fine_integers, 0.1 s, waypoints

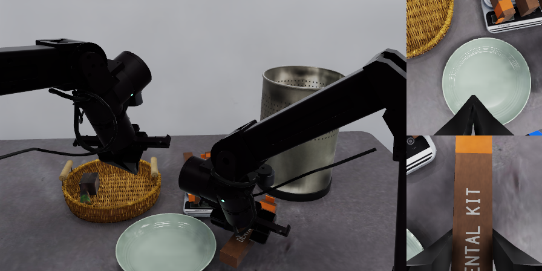R 243 -101 66, 43 -24 -87, -54 -84 -4, 35. L 266 110 200, 36 -19 -91, -27 -96 9, 0. Camera -327 3 545, 91 -3 -42, -3 -100 0
24315,-10141,6637,28140,-8389,7612,3451,26560,11018,20030,29119,-3783,5892,0

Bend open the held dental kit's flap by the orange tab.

23045,-8037,8492,29387,-7675,7586,2946,26395,10768,19910,29411,-3321,4762,0
